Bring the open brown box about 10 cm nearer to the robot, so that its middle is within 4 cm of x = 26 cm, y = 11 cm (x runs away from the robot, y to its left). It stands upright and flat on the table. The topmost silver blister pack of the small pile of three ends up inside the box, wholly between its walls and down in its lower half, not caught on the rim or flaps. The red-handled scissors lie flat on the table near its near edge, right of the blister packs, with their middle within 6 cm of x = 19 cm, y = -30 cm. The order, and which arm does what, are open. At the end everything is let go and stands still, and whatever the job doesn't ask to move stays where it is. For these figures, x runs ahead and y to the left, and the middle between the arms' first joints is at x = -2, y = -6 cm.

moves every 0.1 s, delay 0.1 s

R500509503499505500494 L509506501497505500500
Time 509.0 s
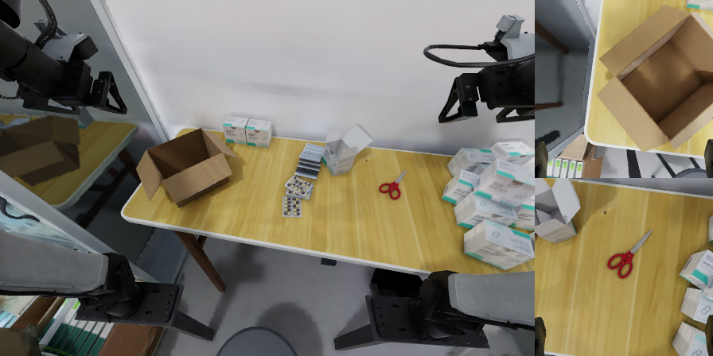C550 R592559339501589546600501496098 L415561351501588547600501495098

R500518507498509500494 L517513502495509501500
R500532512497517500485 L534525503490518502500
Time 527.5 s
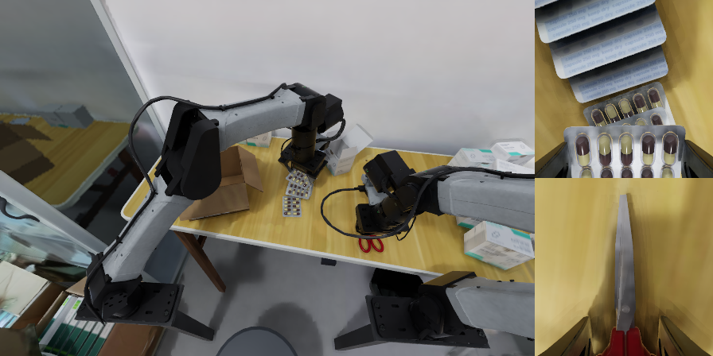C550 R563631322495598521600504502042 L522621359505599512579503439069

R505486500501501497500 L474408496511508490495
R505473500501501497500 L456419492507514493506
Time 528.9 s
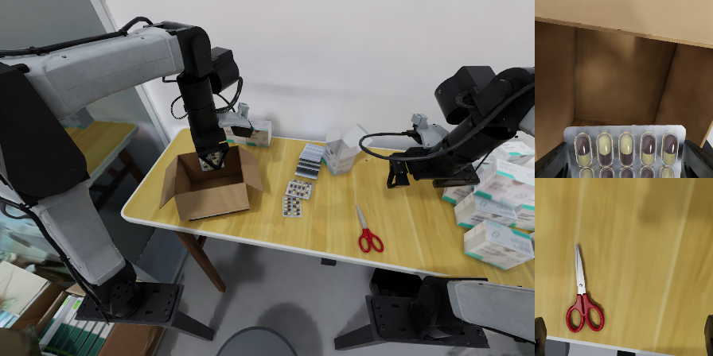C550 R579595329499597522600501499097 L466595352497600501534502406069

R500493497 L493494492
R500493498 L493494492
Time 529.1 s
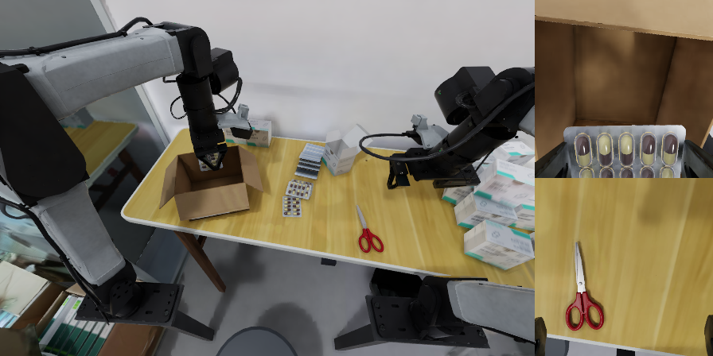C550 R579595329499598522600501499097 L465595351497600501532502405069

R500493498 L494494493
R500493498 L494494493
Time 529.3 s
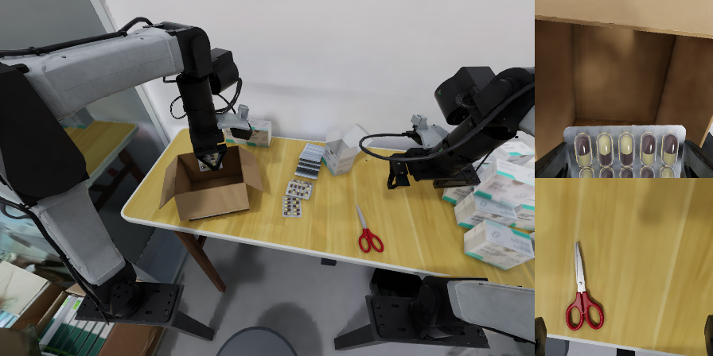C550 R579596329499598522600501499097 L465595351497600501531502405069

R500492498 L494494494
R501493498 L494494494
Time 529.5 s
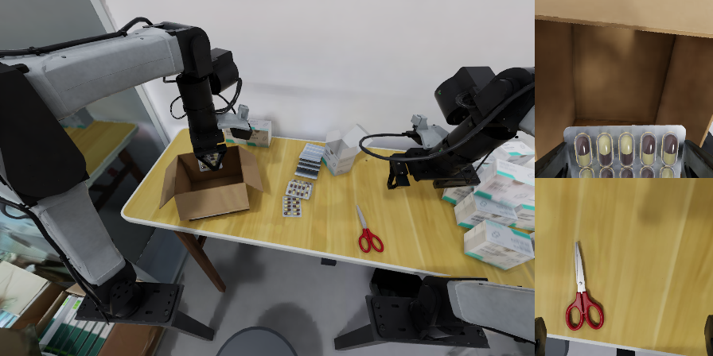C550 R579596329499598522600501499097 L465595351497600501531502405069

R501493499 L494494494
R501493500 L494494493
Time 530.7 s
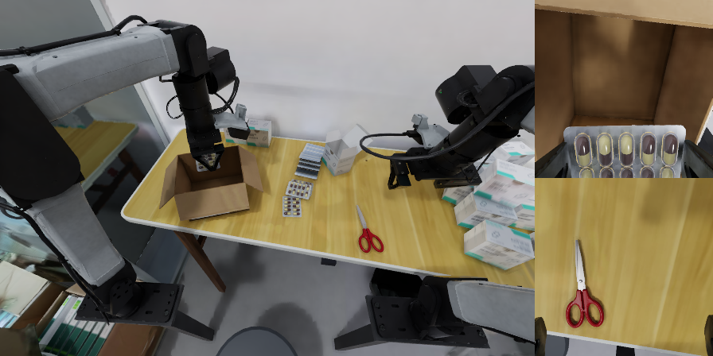C550 R579595328499598521600501499097 L464594350497600501531502405069

R500495500
R501495500
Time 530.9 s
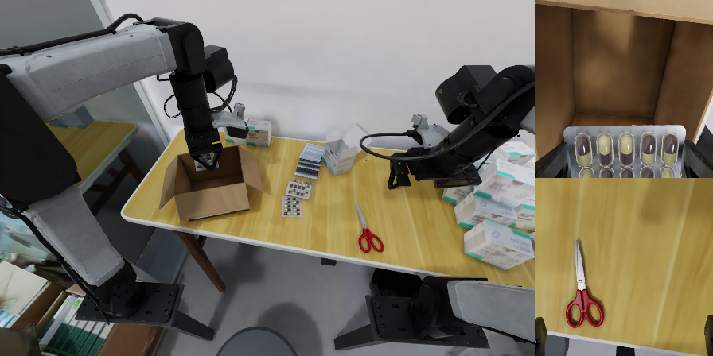C550 R579595328499598521600501499097 L464593350497600502531502405069

R501495500
R501496500
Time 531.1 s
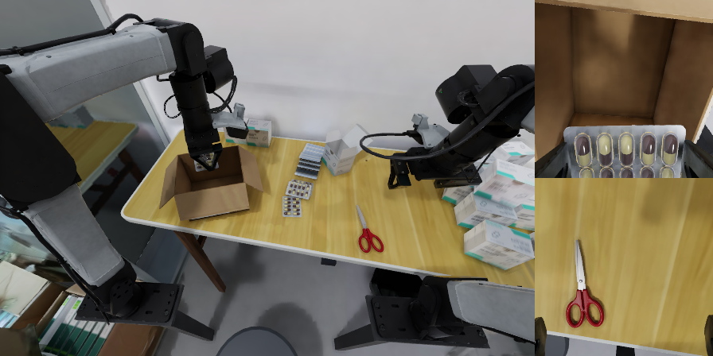C550 R579595328499598521600501499097 L464594350497600501531502405069

R501496499
R501496499
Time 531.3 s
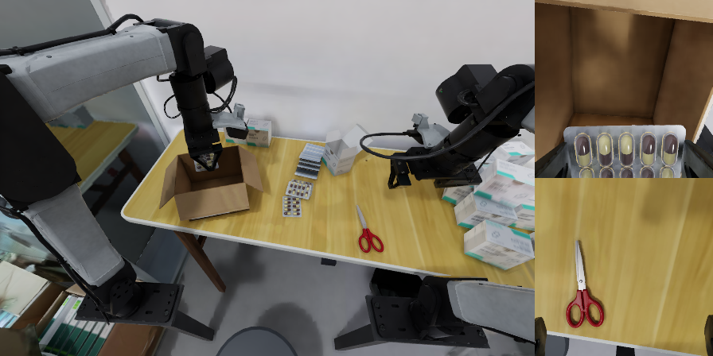C550 R579595328499598521600501499097 L464594350497600501531502405069

R501496500
R501496500
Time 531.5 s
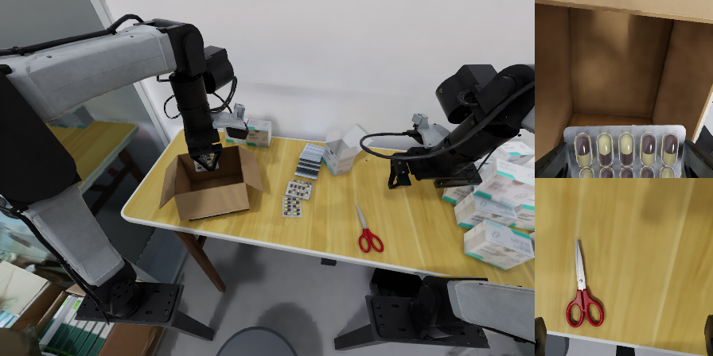C550 R579595328499598521600501499097 L464594350497600501531502405069

R501496500 L491509501500504500500
R500496500 L482518502501507500500
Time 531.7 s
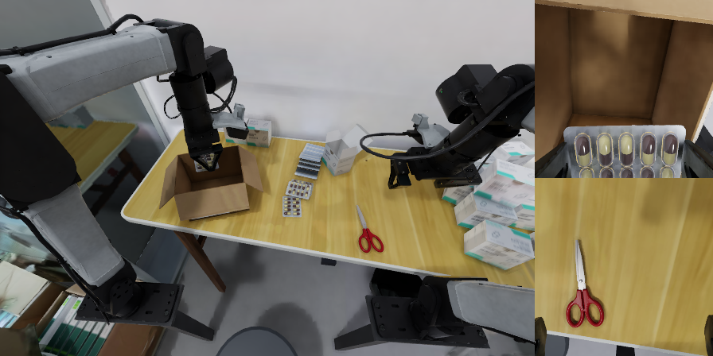C550 R579595328499598521600501499097 L463594349497600500531501405069

R500496500 L475528503501509500500
R501496500 L476531507503510499500
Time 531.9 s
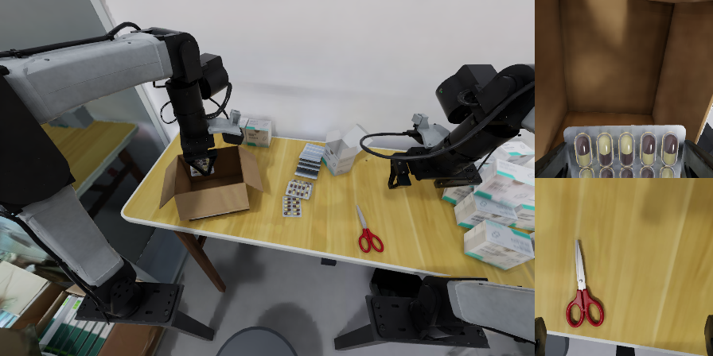C550 R579595328499598521600501499097 L459598348496600498529499404069

R501496500 L485534510504509498500
R501496500 L492537511505508498500
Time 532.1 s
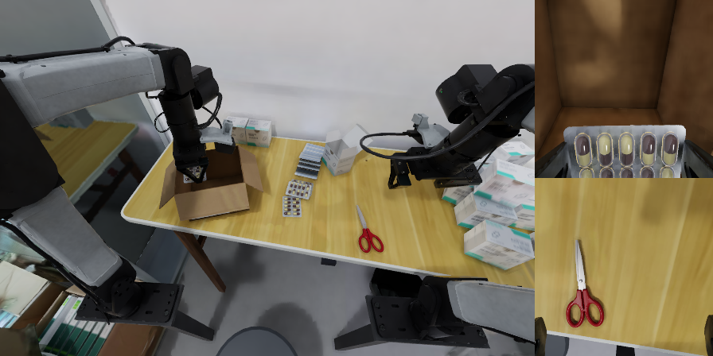C550 R579595328499598521600501499097 L454603347496600497526498403069

R500496500 L500542512505506498500
R501496500 L503546512506504498500
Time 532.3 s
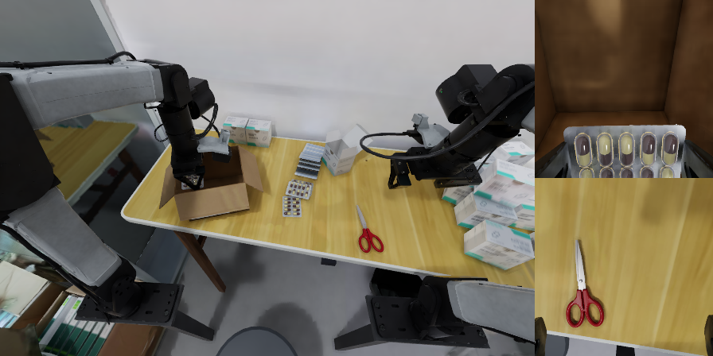C550 R579595328499598521600501499097 L452610347496600496523497403069

R501496500 L505545513506502498500
R501496500 L506544514506501498500
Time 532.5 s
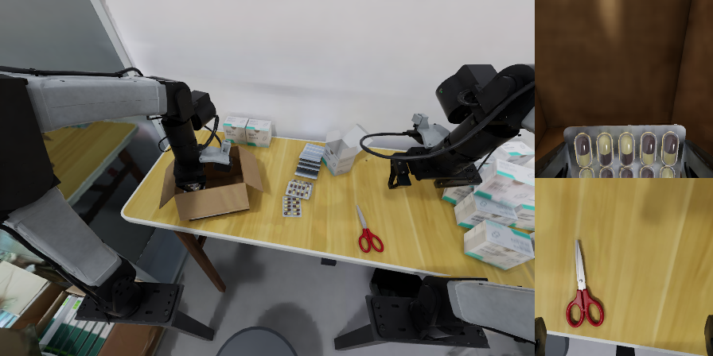C550 R579595328499598521600501499097 L452617346497600497521498402069

R501496500 L506537515505500498500
R501496500 L505533514503500499500
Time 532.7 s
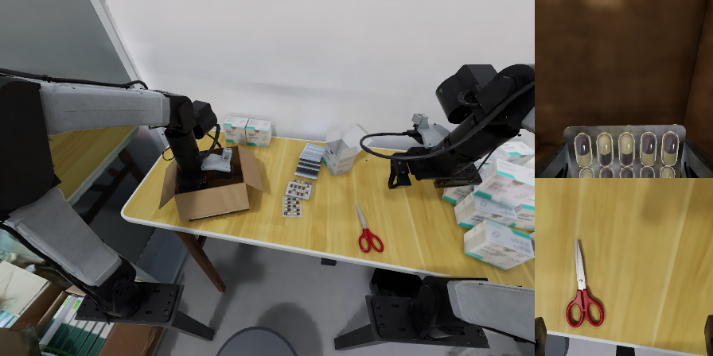C550 R579595328499598521600501499097 L452622346497600499520499402069

R501497500 L504522512503500499514
R500497500 L504514510502500500509
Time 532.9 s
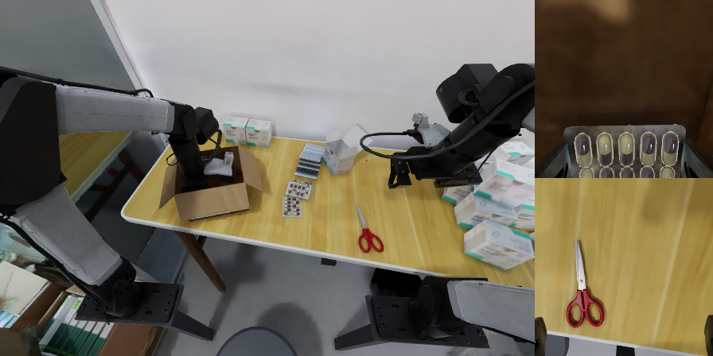C550 R579594328499598522600501499097 L452626347498600500520500402071

R500497499 L503509507
R501497500 L502507505
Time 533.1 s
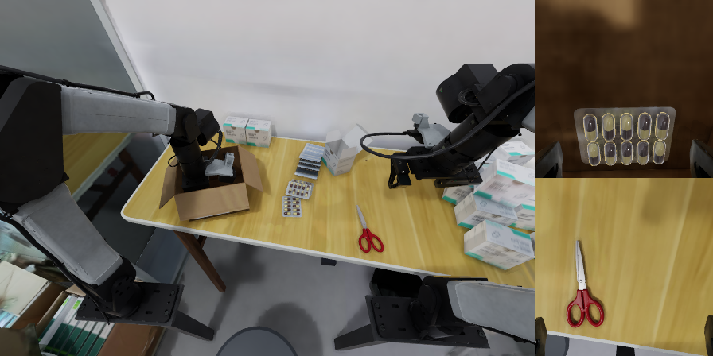C550 R579594328499598521600501499097 L453627348499600501520502402079

R501497499 L501507503
R501497500 L501507503
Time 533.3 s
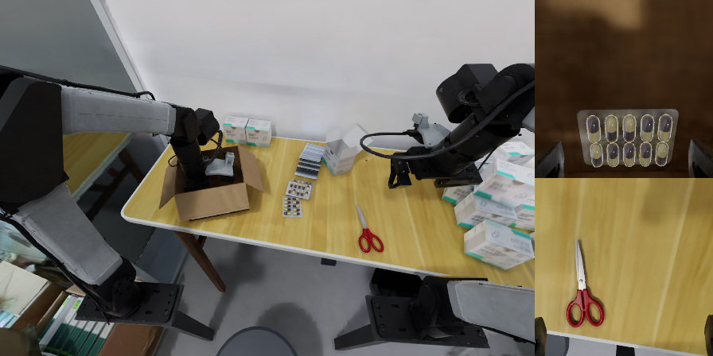C550 R579594328499598521600501499097 L453627349499600502520502402078

R501497500 L501508503
R501497500 L501493503
R501497500 L501479502
R501497500 L501455503
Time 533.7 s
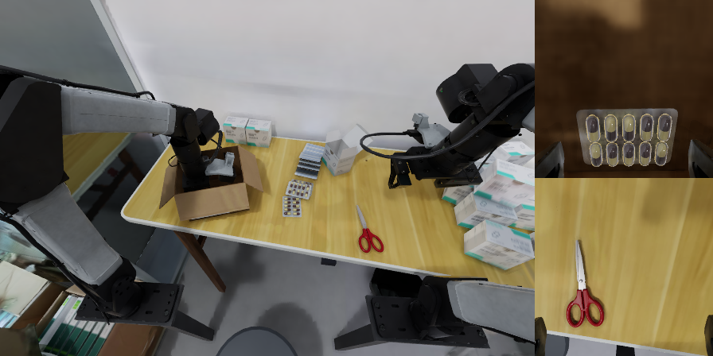C550 R579594328499598521600501499097 L453627349499600501520502402078

R501497500 L501436504
R501497500 L499423501
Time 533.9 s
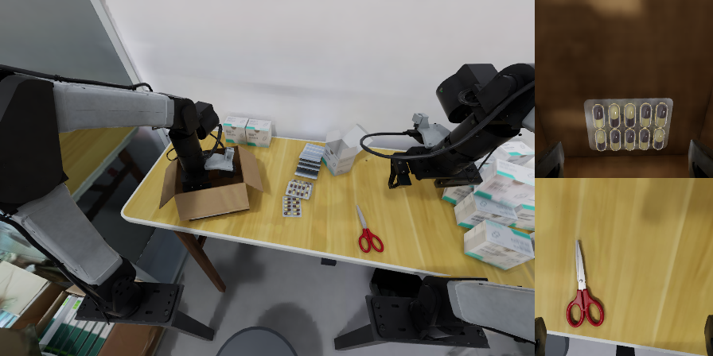C550 R579594328499598521600501499097 L453620350499600502520502402078

R501497500 L496421495
R501497500 L481430487497500498514
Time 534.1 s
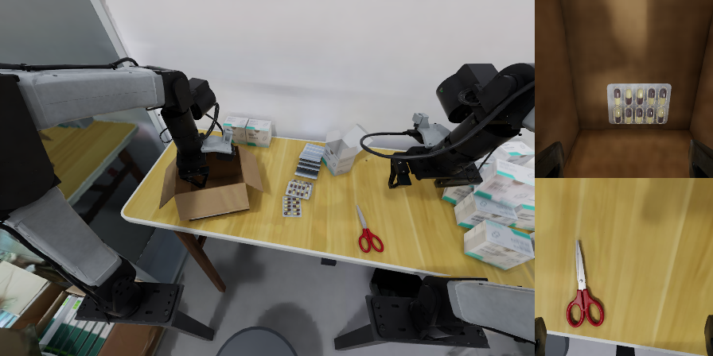C550 R579594328499598522600501499097 L455607353500600506520505402078

R500498499 L467438481496500495514
L465454480495500494514
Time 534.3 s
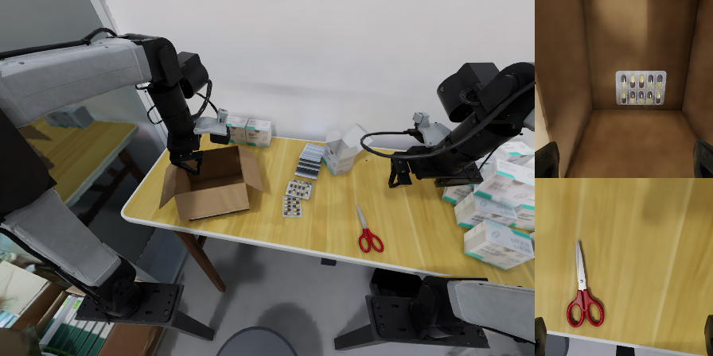C550 R579594328499598522600501499097 L452596353502600507521506402088

L474464483496502494506
L491481488497505496500
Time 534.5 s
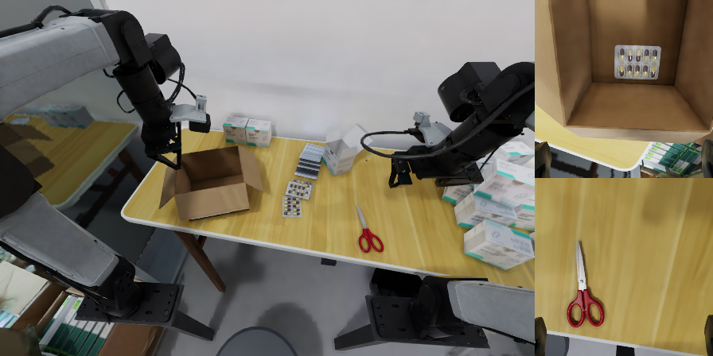C550 R579594328499597522600501499097 L445588350505600506524505403096

L499493493497504497500
L503498497498503498500
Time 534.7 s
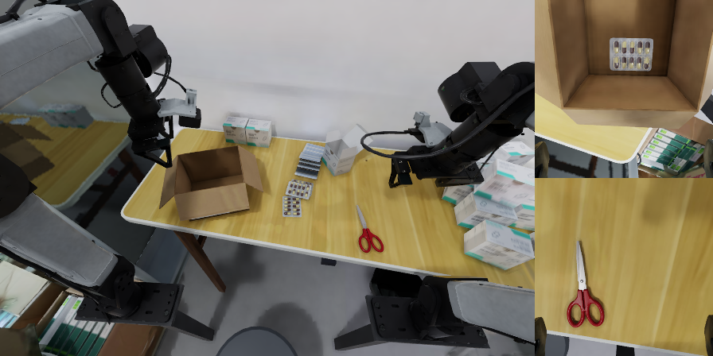C550 R579594328499597522600501499097 L443585348507600504523503403097

L503498500
L503498502
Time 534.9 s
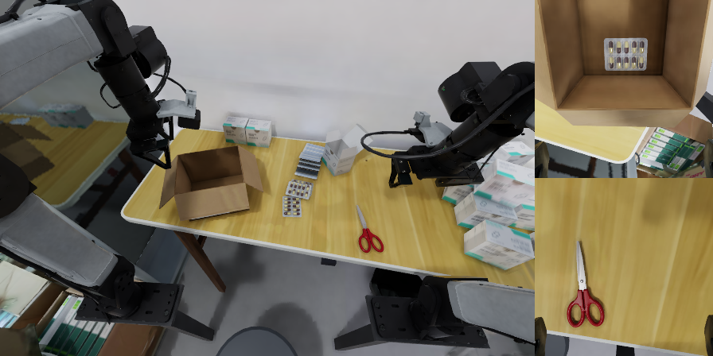C550 R579594328499597523600501499097 L443585347508600503521501402097

L502498503
L502498503
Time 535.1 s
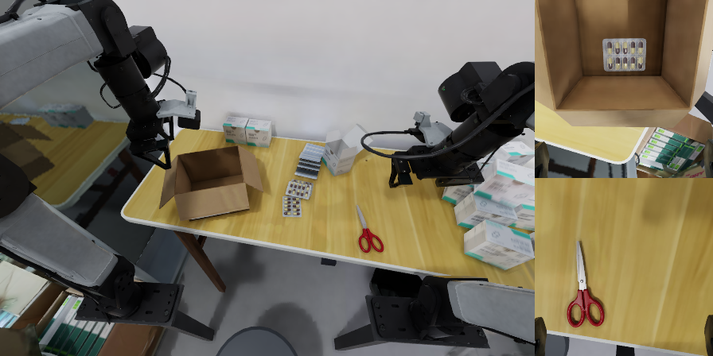C550 R579593328499597523600501499097 L443585347508600503521501402097

L502498503
L502498503
L502498503
L502498503
L502499503
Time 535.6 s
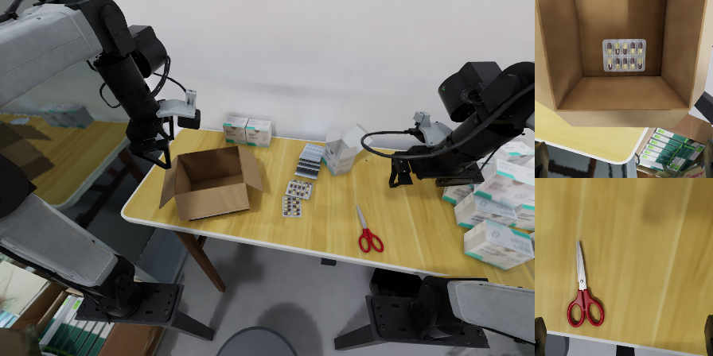C550 R579593328499597523600501499097 L443585347509600503521501402097

L501500502
hold
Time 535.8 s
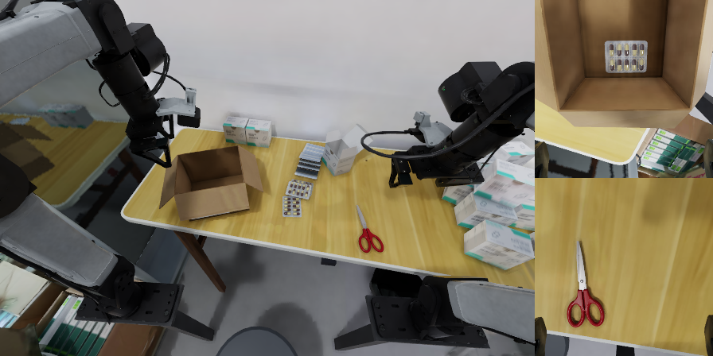C550 R579593328499597523600501499097 L444584348509600504521502402097

L500502501
L501502501
L500502501
L500502501
L500502501
L501502501
L500502501
L500502501
L500502501
L500502501
L500502501
L501502501
L500502501
hold
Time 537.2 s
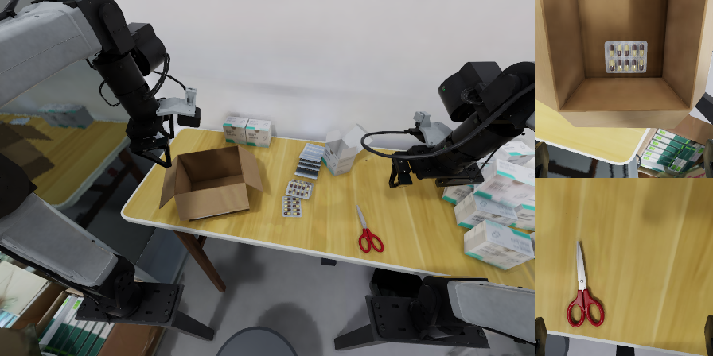C550 R579593328499597523600501499097 L444584348509600504521502402097

hold
hold
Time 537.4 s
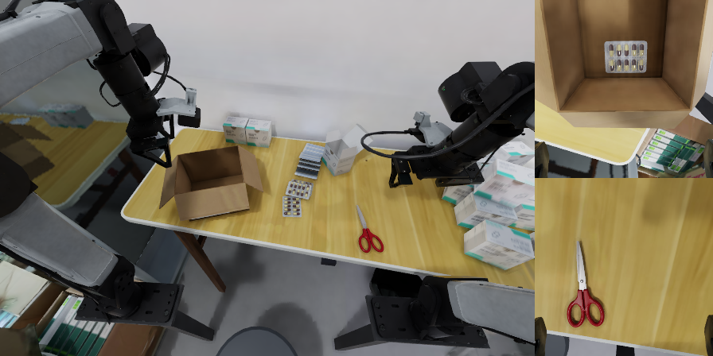C550 R579593328499597523600501499097 L444584348509600503521501402097

hold
hold
